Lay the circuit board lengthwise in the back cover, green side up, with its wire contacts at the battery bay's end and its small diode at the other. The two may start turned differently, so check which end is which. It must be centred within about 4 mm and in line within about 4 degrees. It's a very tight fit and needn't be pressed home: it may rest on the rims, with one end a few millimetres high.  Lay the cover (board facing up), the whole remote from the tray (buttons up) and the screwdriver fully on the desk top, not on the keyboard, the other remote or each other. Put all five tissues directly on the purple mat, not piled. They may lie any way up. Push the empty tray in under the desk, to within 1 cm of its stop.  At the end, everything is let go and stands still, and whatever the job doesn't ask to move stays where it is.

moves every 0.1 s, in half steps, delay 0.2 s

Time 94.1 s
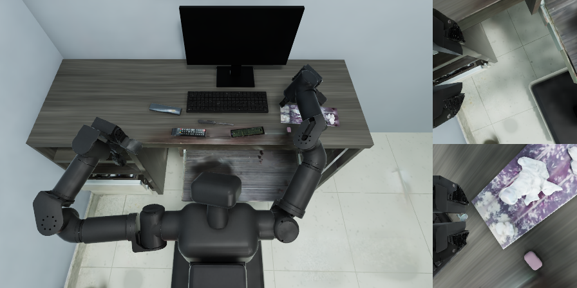C561 R588751445481597518431500427013e585692353 L399750368499600500457499410045e370706290

R499548504e497516505
R498524499498500501515e497504503
R508510498498500494515
R500500500499500498512
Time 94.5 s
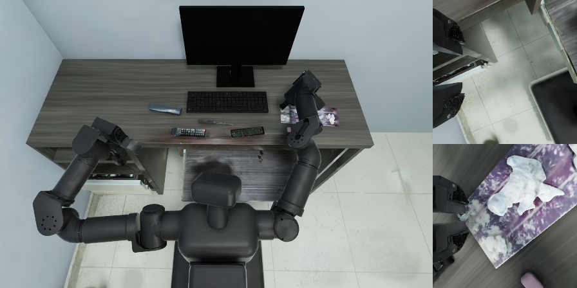C561 R592761448481596519428500430015e583698356 L399750368499600500457499410045e370706290

R498502501500500500505
hold
hold
hold
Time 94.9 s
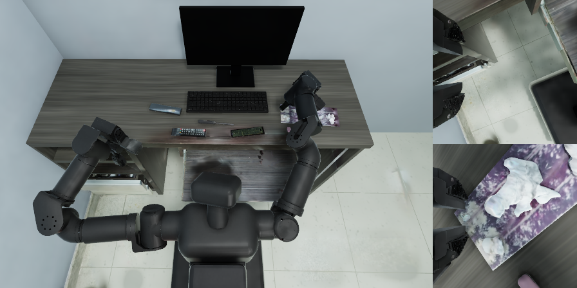C561 R592761448482597519428500430027e582698356 L399750368499600500457499410045e370706290

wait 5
R499466496
R498432494498502501500
R486420469498518499473
R476436441497534497473
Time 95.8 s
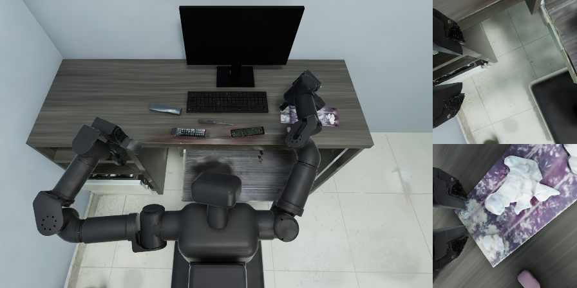C561 R591758447482597517428499430027e583696355 L399750368499600500457499410045e370706290

R460466410491536499481
R449490407491536499500
R458504419492532500500
R464498438494524502500e520478475
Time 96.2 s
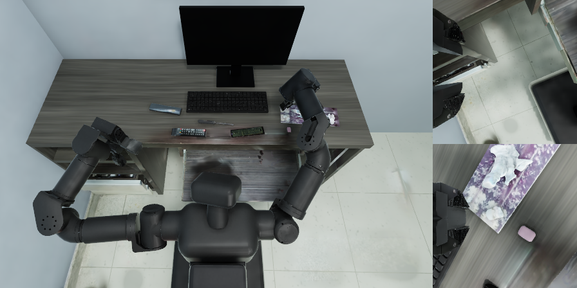C561 R586750432489598517411498454000e587684348 L399750368499600500457499410045e370706290

R473500454496520501500e511480482
R490498461499520496500
R491500463498520499500
R489498464498520501500
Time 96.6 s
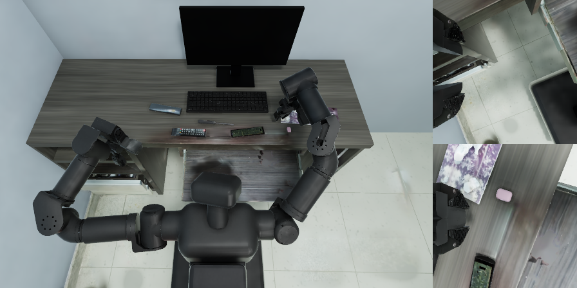C561 R579751420492599515405497468000e591680343 L399750368499600500457499410045e370706290

R492502461498520499500e510458464
R500504458497522497500e505446455
R496508439493530492500
R485512425494536494500
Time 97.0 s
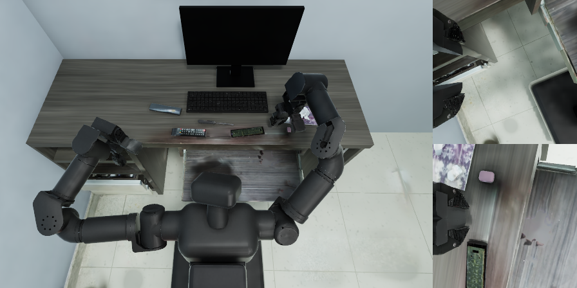C561 R573752412491599513402494481000e594674337 L399750368499600500457499410045e370706290

R475516399489546493500
R465518379488554493500
R462518367488556493500e472426402
R461520365488556495500e472438402
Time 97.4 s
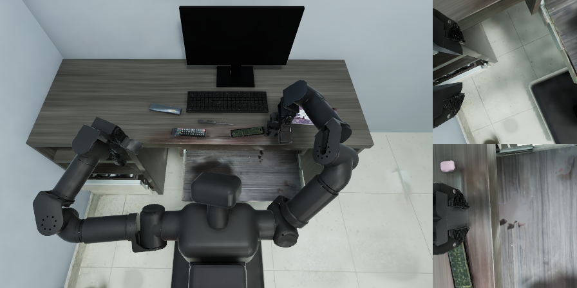C561 R566754397496599509400495509000e591662325 L399750368499600500457499410045e370706290

R453520366488556495500
R452520368488554495500
R452520368488554495500e464466417
R452518370488556495500e480480420
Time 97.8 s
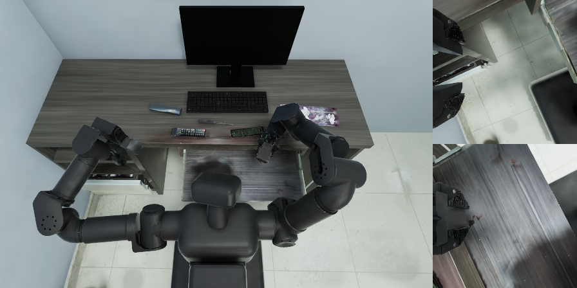C561 R556757371500600501413500549000e583649307 L399750368499600500457499410045e370706290

R445518368488554495500
R448518371488552495500
R451518375490552495500e475492430
R453518379492552494500e491500438
